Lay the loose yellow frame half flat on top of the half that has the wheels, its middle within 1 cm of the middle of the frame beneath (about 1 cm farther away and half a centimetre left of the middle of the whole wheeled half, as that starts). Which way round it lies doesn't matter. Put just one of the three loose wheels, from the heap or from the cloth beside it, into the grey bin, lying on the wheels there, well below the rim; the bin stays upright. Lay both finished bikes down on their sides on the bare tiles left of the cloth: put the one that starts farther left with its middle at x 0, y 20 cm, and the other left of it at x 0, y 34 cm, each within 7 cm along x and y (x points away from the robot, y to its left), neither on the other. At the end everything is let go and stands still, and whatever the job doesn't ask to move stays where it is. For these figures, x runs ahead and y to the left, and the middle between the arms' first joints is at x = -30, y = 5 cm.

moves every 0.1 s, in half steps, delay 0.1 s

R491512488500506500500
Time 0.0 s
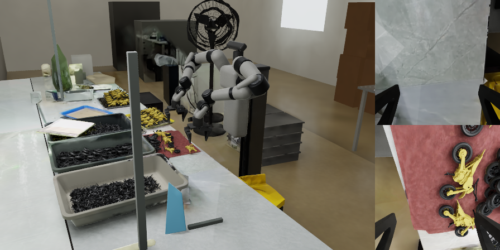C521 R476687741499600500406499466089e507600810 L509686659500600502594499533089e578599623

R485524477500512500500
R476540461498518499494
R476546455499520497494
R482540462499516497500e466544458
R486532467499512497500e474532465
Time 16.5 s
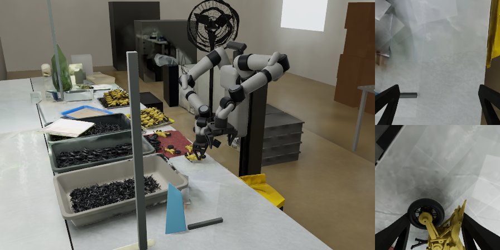C521 R513713664501600502468502405057e494621738 L532662588500600502594500533089e602577633

R503518492 L502496488
R503514492 L501496492
R503512491 L501496492
R503514492 L501496492
R503514492 L501496492
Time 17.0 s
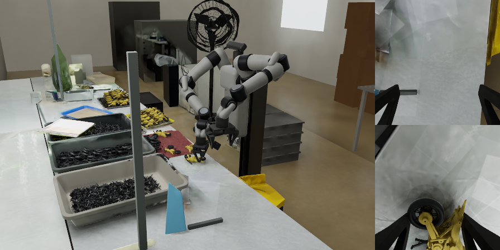C521 R513716664501600502468502405057e494623738 L533661585500600501594500534089e602577633

R503510491497496501521 L500498496
R503504491496498500521
R503502491496498500514
R503502492
R505502493
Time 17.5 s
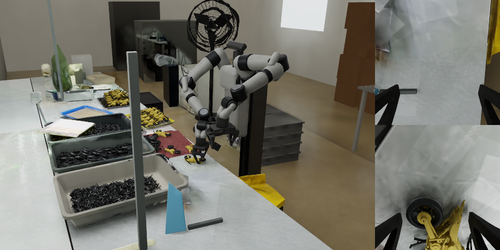C521 R513717664500600502468502405076e494624738 L533661585500600502594500533089e602577633

R504502495
R501502496
hold
hold
hold
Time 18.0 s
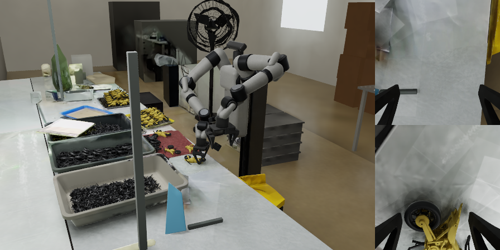C521 R514717663500600500469500405076e494624738 L533661585500600502594500533089e601577633

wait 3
R502476501
R500454500
R491428507500504500500
R470416517502510501500
R451444535504522501500
R443472545504534501500
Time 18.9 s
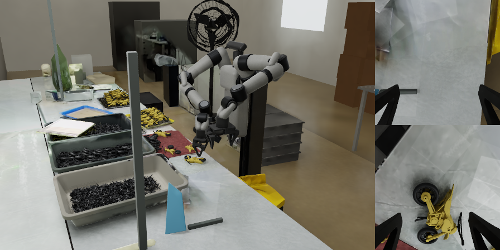C521 R512704664500600499467499406076e492617741 L533661585500600502594500533089e601577633

R438492552504538500500
R439496550501536498500
R460496528500524500500
R464500534501524498500
R456498539501530498500
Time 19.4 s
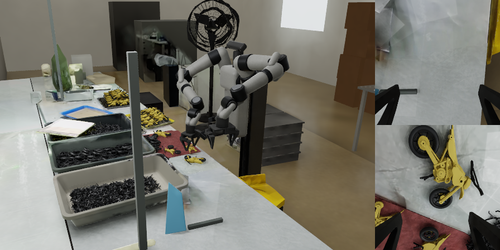C521 R499702674499600500444500417076e489615751 L533661585500600502594500533089e601577633

R460498534501524498500
R462500535501524498500
R463498531499526497500
R463498531501524498500
R467500531501522498500
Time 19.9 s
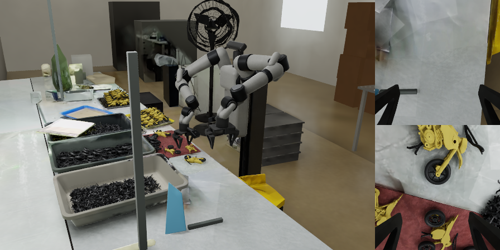C521 R489702681500600500428500431076e488616757 L533661585500600502594500533089e601577633

R474498525501518498500
R477498523500516500500
R483498517501514498500
R487496512501512498500
R490496509501508498500
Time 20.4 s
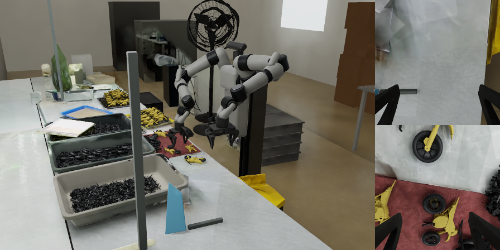C521 R483702686500600500420500440076e488617762 L533661585500600502594500533089e601577633

R491498512501508498500
R491498514501508498500
R489498513500508500500
R488498510500510500500
R490496509501508498500
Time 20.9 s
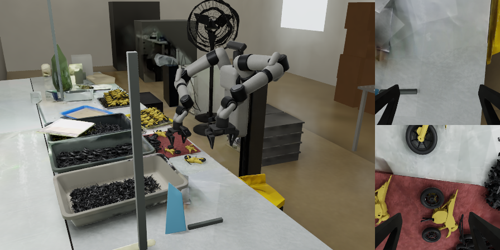C521 R480702687499600501417500444076e488617763 L533661585500600502594500533089e601577633

R495496507
R496496505
R499496504
R499496504
R499496504
R499496504
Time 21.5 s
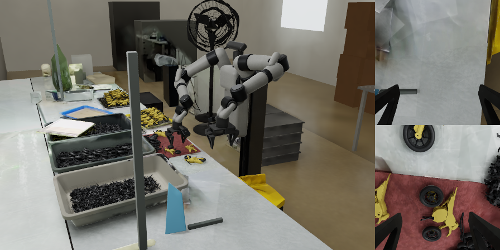C521 R480702688500600500416500445076e488618763 L533661585500600502594500533089e601577633

R499498504
R497498503
hold
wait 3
R499518502
R497536503
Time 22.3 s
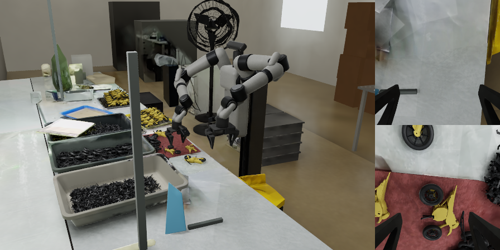C521 R479702688500600501416500446076e488618763 L533661585500600502594500533089e601577633

R495548502
R497546497
R503542492
R505540493
R504526495
